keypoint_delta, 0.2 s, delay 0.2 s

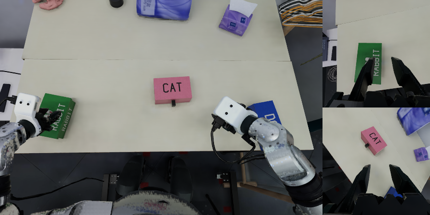R 188 493 135, -32 77 54, 55 -31 77, 43. L -333 559 141, 11 77 63, 98 1 -18, 37. Camera 691, 3 96 27, 100 -3 0

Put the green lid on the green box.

R500500500498501497503499504 L521487503506500500497500502
